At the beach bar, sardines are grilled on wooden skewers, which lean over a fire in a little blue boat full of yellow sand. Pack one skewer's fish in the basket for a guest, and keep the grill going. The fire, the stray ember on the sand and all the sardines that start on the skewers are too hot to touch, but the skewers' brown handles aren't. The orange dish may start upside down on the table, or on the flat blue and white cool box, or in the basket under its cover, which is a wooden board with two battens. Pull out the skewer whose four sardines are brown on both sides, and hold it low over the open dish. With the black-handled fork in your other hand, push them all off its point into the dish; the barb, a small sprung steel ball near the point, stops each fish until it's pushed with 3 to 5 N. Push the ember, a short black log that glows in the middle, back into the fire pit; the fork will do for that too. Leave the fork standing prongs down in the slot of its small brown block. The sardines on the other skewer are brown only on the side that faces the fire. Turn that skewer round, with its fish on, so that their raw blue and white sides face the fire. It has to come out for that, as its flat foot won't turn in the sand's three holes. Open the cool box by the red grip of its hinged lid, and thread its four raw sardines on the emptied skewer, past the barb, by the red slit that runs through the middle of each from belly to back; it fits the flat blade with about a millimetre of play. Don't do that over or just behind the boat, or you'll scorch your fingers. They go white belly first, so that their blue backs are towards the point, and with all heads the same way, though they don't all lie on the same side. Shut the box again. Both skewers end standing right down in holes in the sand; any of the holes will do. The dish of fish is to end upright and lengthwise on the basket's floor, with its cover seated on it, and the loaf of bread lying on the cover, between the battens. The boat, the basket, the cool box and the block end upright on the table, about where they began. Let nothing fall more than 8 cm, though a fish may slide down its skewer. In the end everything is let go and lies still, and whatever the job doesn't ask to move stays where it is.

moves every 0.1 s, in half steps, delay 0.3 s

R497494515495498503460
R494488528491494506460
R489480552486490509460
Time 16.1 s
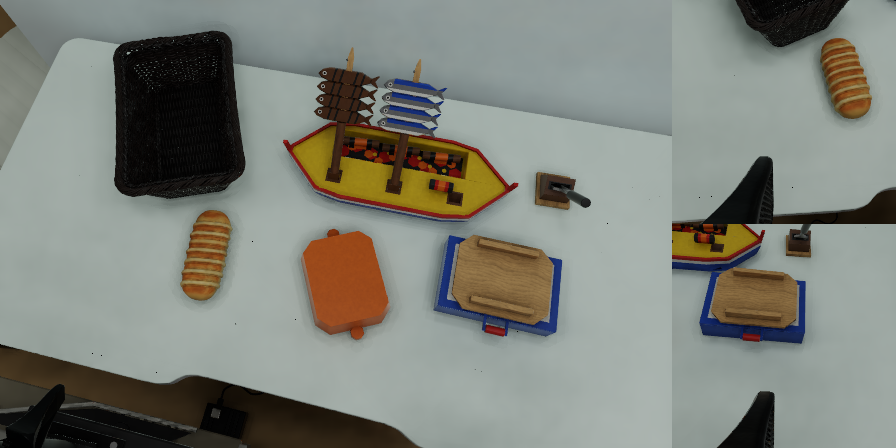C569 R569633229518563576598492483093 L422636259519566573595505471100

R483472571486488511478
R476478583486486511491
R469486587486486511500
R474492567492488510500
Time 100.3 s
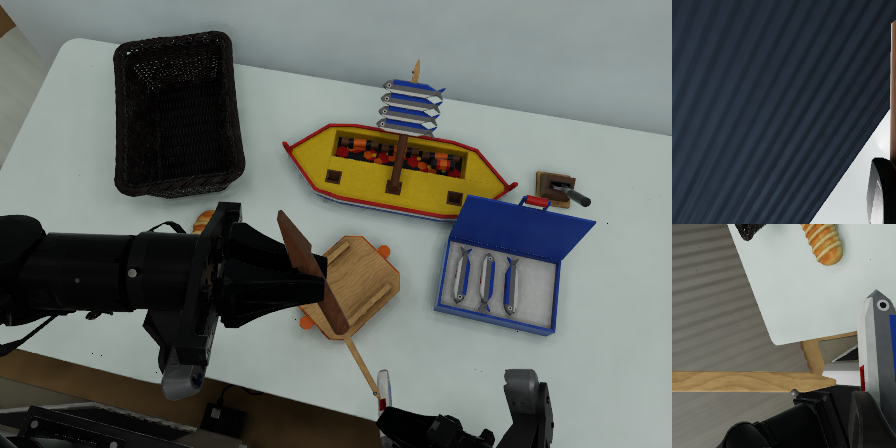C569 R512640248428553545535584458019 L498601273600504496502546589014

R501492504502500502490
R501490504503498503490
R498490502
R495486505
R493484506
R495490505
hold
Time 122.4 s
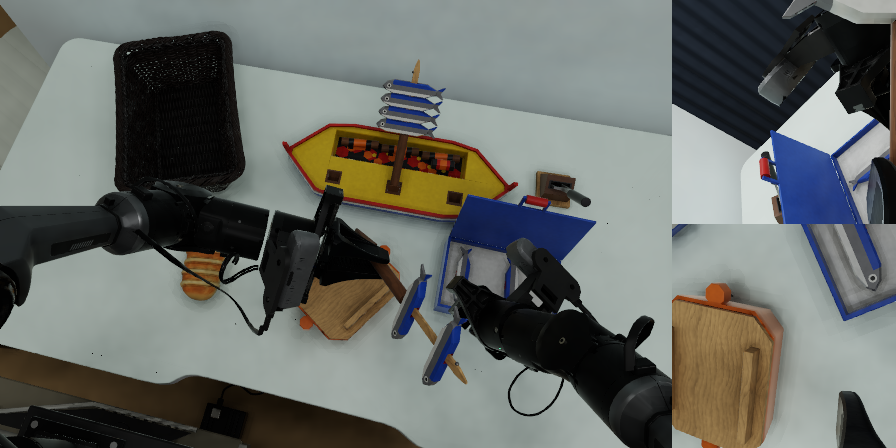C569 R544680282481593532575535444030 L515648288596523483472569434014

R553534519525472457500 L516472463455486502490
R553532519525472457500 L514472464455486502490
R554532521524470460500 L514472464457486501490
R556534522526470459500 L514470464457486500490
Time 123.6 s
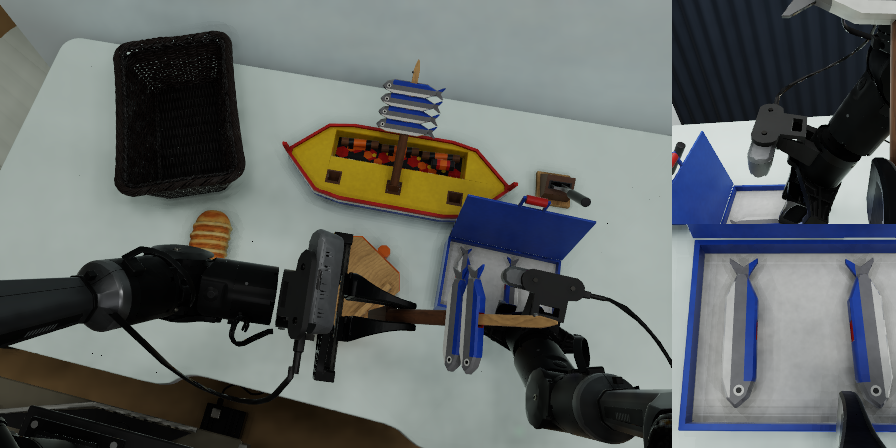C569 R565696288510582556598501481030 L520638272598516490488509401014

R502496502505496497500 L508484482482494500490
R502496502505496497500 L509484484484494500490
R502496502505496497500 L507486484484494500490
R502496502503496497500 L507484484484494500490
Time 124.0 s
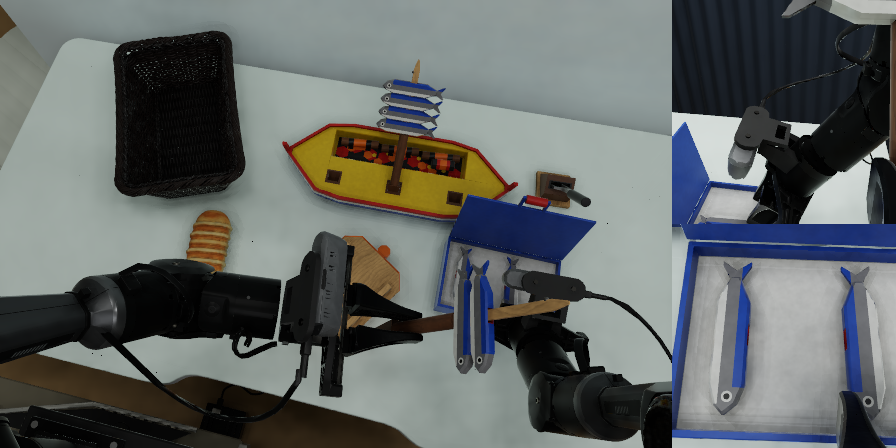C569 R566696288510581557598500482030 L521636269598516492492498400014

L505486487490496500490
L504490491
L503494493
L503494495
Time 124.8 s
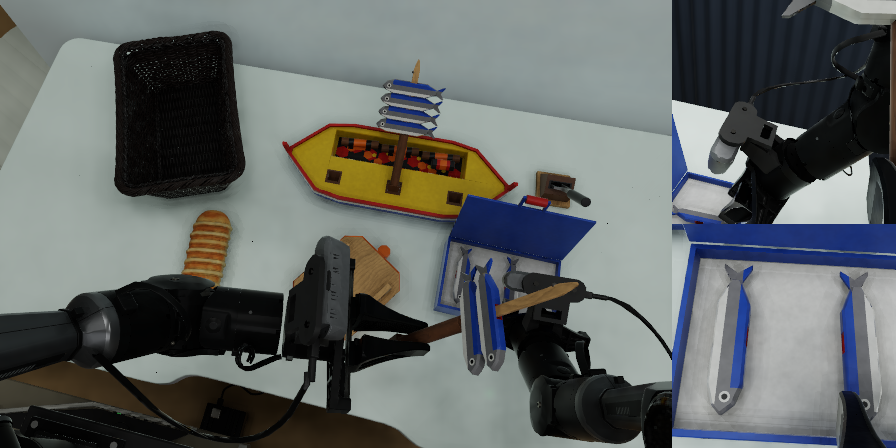C569 R566696289510580559599499484030 L522634267599516494496487401014

hold
hold
hold
hold
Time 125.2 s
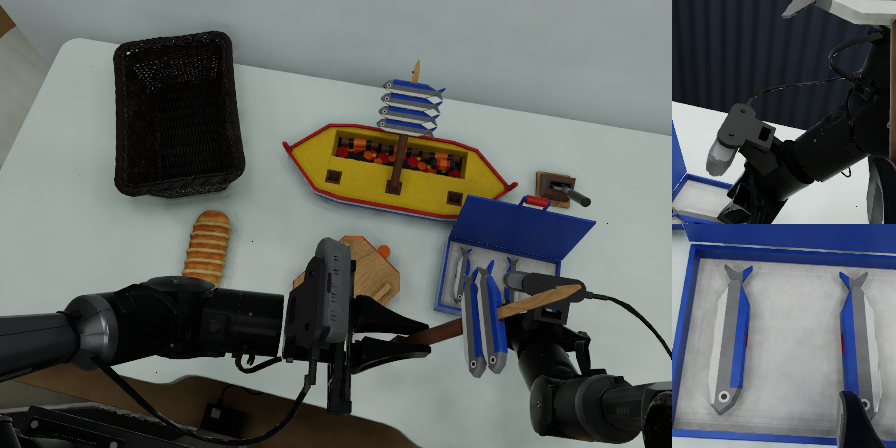C569 R566696289510580559599499484030 L522634266599516494496488401014

R502512508 L497500497489498498490
R504522516 L492502492479496499490
R503528524 L484504485467494499490
R504526534 L479506478457492500490
R503524540506502501500 L478504474452492497490
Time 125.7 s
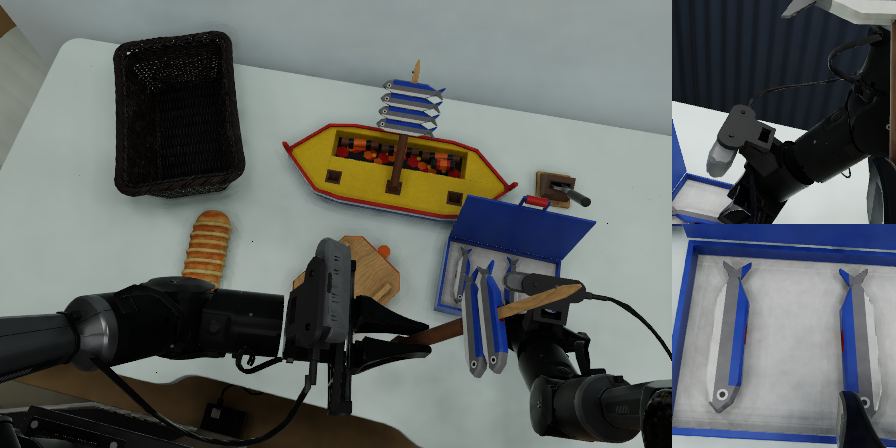C569 R566698288510581558599499484030 L522634267599516495497485401014

R504524544508502500500 L478504474452492497490
R504514534506502501500 L478504474452492495490
R503504524 L478502474450490497490
R502498516 L478502474450490497490
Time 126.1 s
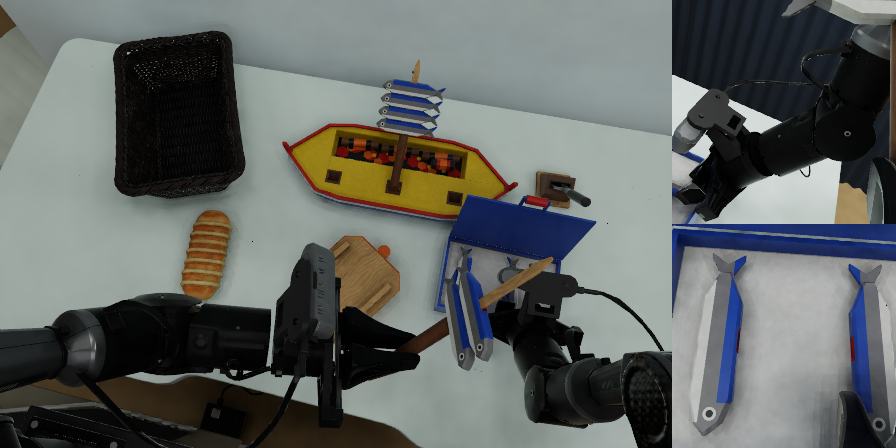C569 R567703292511581558599498484030 L519635263599515497503462408014

R501498512 L478502474450490497490
R499500506502502502478 L476504477452490495490
R498500502500502502478 L476504477452490495490
R498500502500502502490 L476504477452490495490
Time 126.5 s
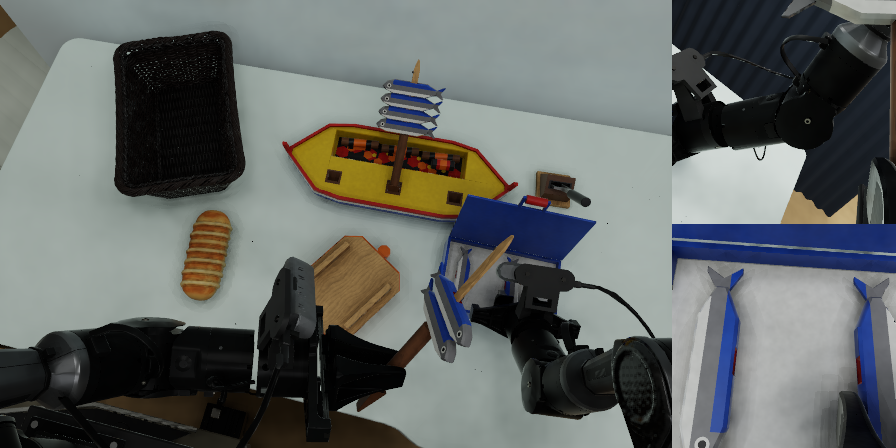C569 R567704294511580559599498484025 L515637259599514500509436424014

R498500502500502502490 L478502476452492497490
R498474502500502502490 L478502476452492497490
R498448500 L476504477452490497490
R486430501499512513490 L476504477452490497490
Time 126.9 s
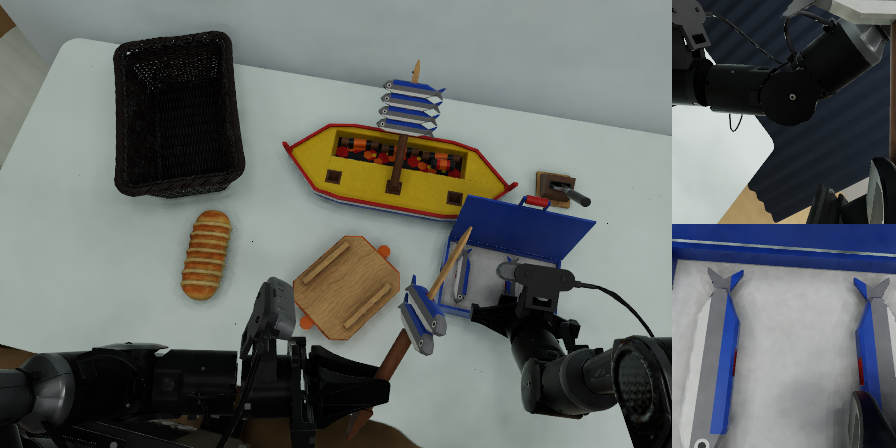C569 R567704294511580559599498484019 L511638256599514503513420441014

R475426499497522521490 L476504477452490497490
R466436495494530530490 L477504479454490496490
R456442496496534536490 L477504479454490496490
R455444500497536540490 L479502480458490497490
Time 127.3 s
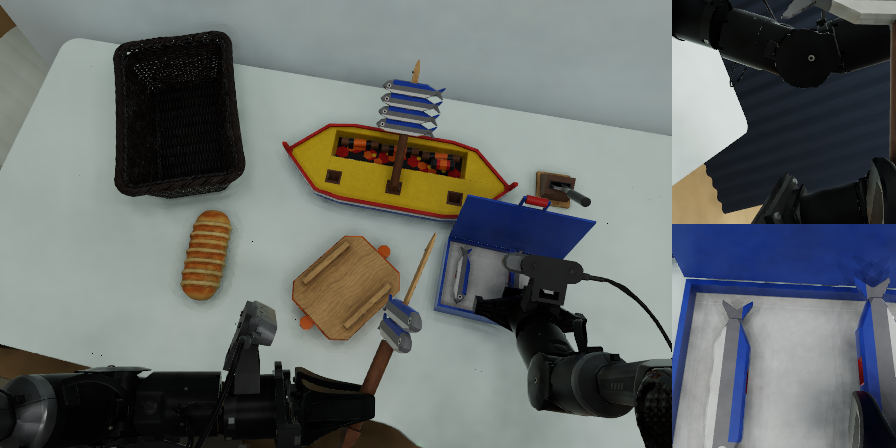C569 R566693295510580559597504478019 L507639252599515505516406469014

R456444504497536540490 L482502484464492496490
R456446506495534542490 L488502491479496497490
R456448506495532542490 L493500495489498496490
R454450504495532542490 L495498497
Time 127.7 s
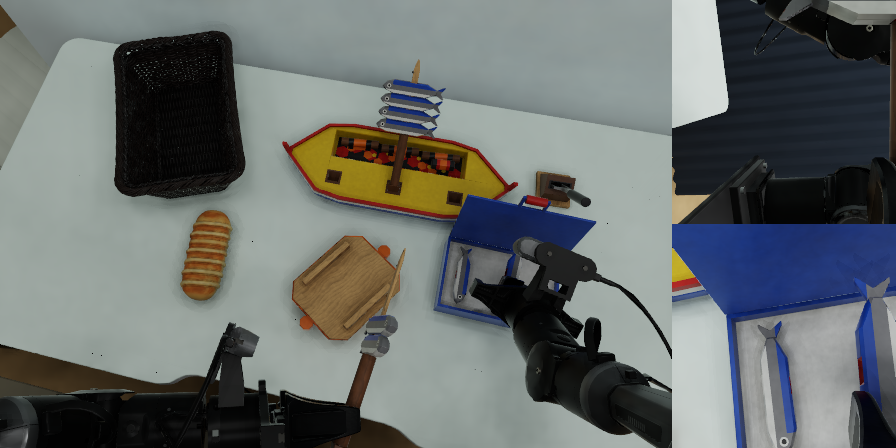C569 R560686294506583556590520461019 L505640249599515508516402490014

R453450502495530542490 L497498497
R454448504493530543490 L497498497
R454448504494528544490 L497500497
R454448504492526545490 L497502497
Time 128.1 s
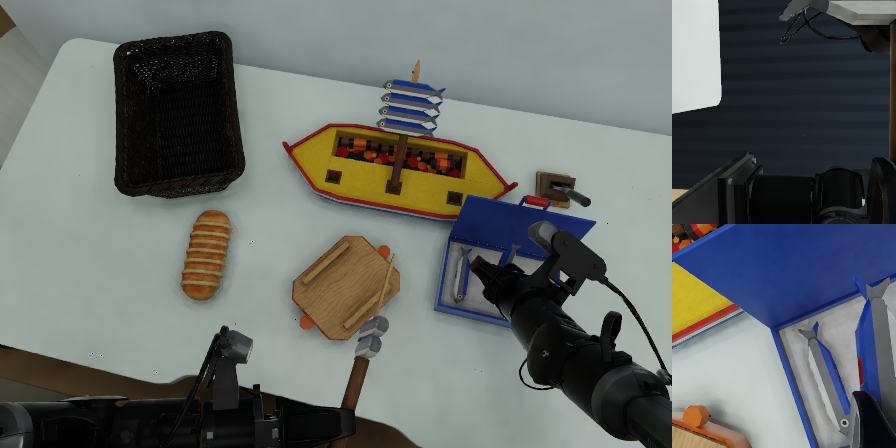C569 R555679295498585553575536445019 L504640249599515508515401494014

R455448502492526545490
R455448502490526545490
R458448503490526545490
R458448503488526546490
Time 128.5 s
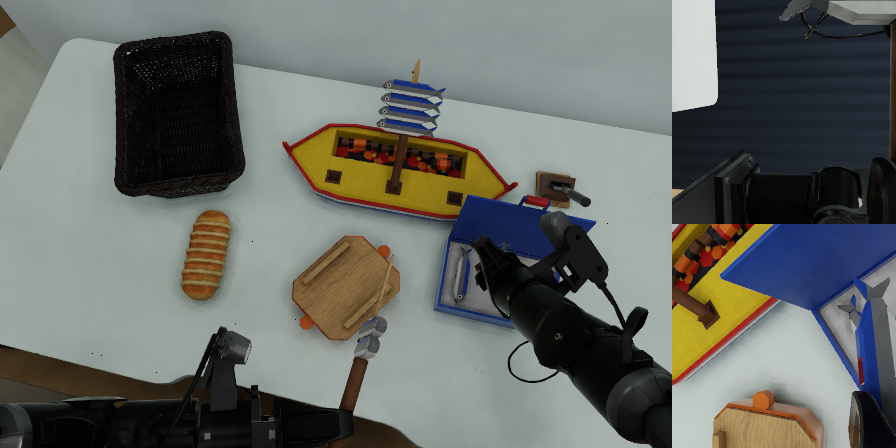C569 R548672296487585550557548433019 L504639249599514508514401495014

R460446503488524546490
R458446503486524546490
R458444503486522546490
R458444503486520548490
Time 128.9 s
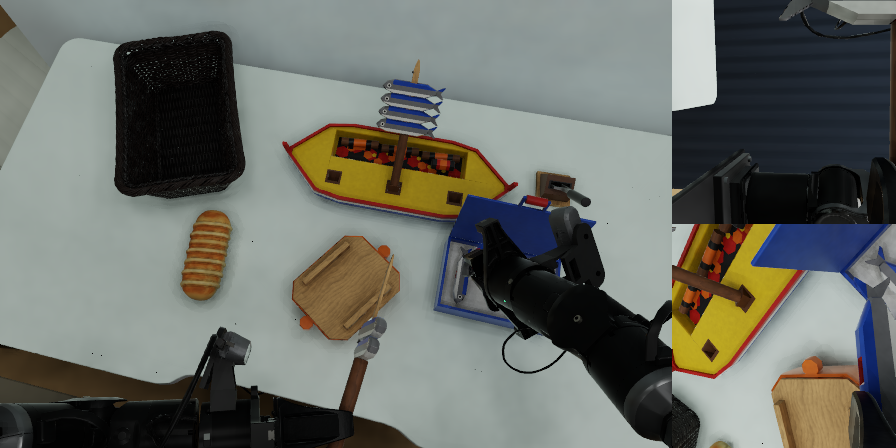C569 R543665296475584548534554423019 L504639249599514508514401495014

R457442501484520549490
R455442502484518549490
R455440500482516547490
R455440500482514547490
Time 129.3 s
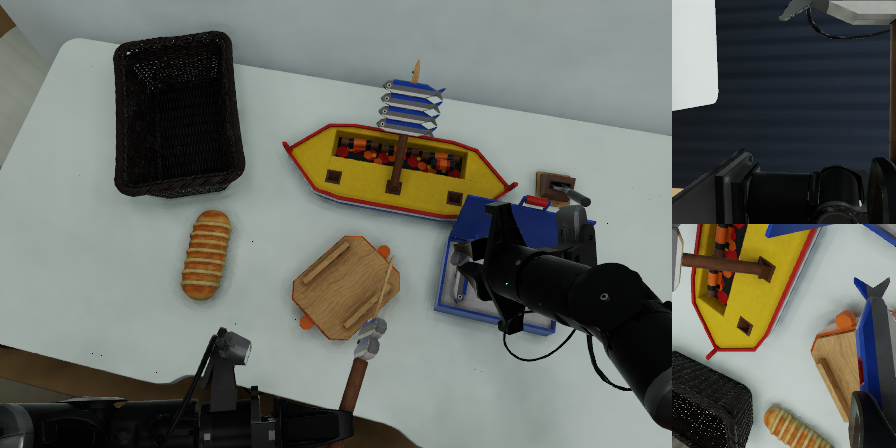C569 R538659297462581545511552415019 L504639249599514508514401495014

R455440500480514550490
R455440500480512550490
R453442500479510550490
R453444500476508548490
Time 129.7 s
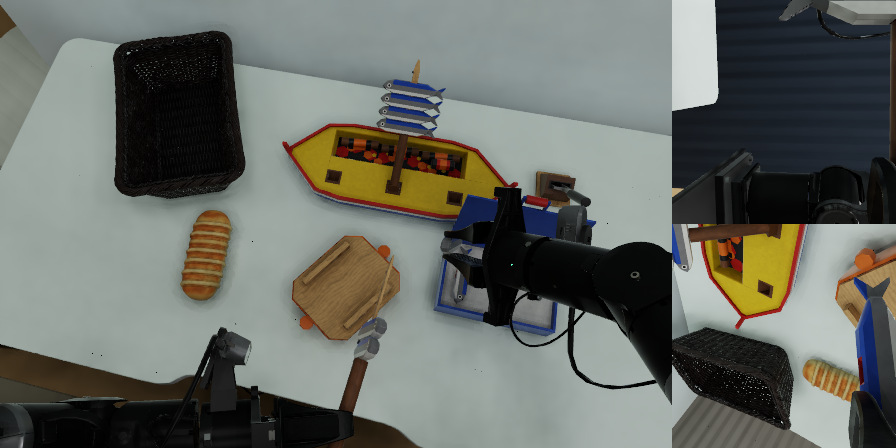C569 R532651298448574542491544411019 L504639249599514508514401495014

R454446498474506549490
R454446498474502549490
R454446498474502549490
R464458496481500535490
